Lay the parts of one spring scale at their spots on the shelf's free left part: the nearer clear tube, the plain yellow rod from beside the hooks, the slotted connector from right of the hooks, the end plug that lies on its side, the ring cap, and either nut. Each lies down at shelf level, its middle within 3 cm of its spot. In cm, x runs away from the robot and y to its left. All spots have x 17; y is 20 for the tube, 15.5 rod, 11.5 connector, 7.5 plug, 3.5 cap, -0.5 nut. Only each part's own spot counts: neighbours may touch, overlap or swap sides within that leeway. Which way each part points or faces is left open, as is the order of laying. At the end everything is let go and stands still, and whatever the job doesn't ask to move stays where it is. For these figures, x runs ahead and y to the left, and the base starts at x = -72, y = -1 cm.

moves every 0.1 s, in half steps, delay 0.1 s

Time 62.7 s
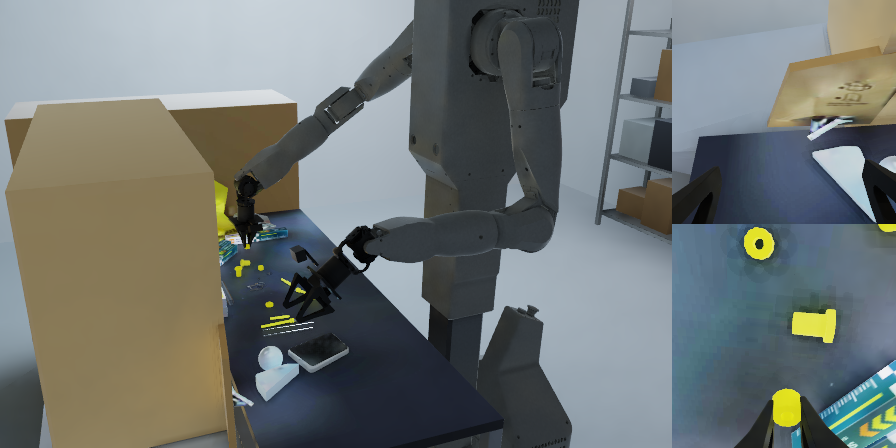C521 R423712750498600500410499456015e511602785 L473670552427559465466514593090e612642614 E500551

R503502497
hold
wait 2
R506492485
R510484470
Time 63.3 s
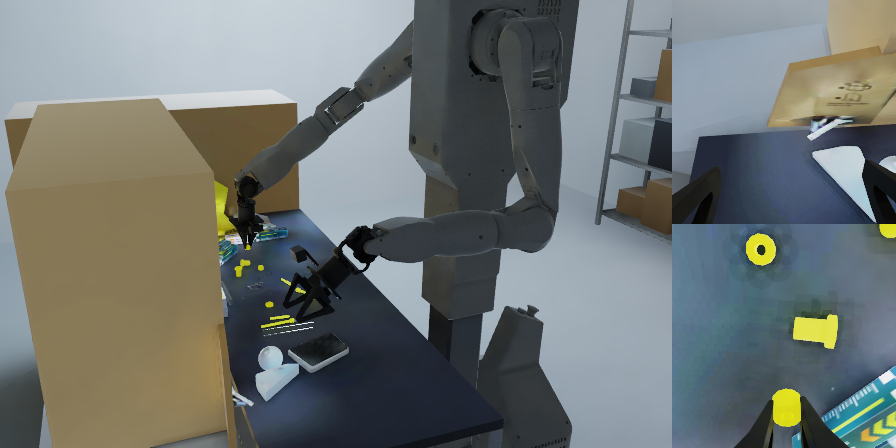C521 R424712749499600501410499456016e511602785 L473670552427559465466514593090e612642614 E500551

R521484433
R528488408
R538494384
R545500367
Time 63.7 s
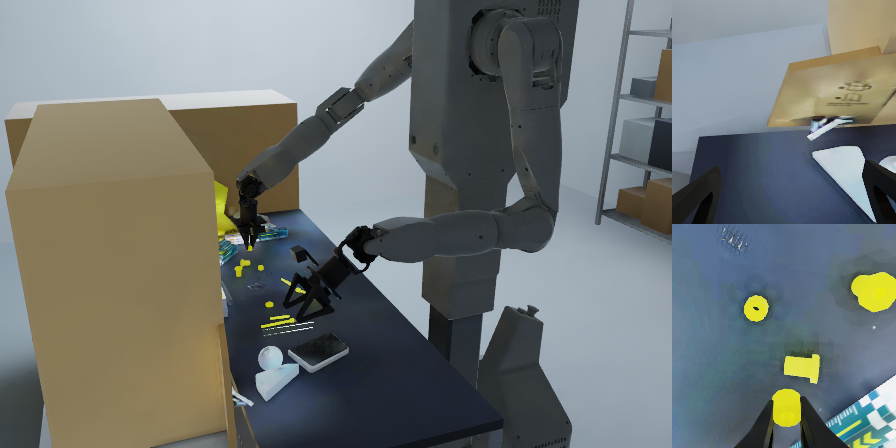C521 R428709737498600501410499457016e511603784 L473670552427559465466514593090e612642614 E500551

R545502361
R540500363
R537500364
R533494364
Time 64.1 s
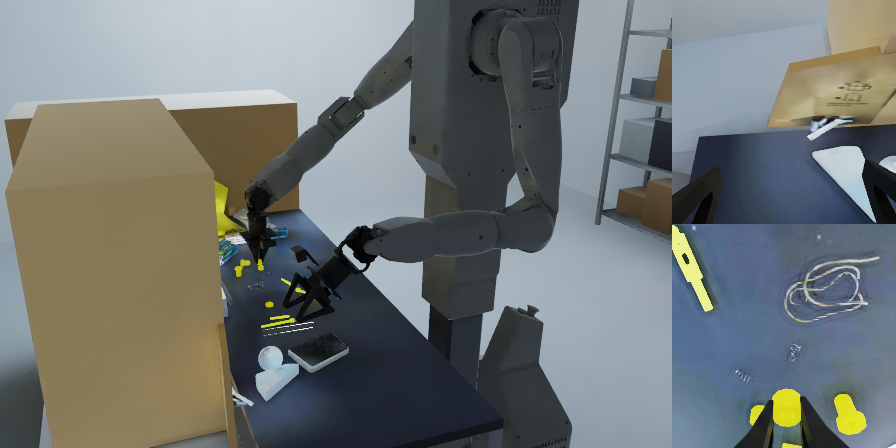C521 R438711712500600502410501456016e511609776 L473670552427559465466514593090e612642614 E500551

R534498367
R534504372
R529516389
R525524405
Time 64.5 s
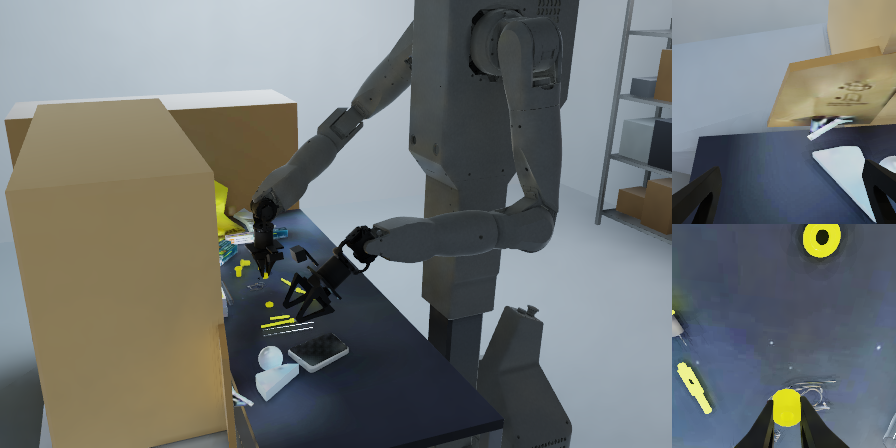C521 R446712685500600500410500455016e510616763 L473670552427559465466514593090e612642614 E500551

R514536439
R507546460
R499542487
R497532497
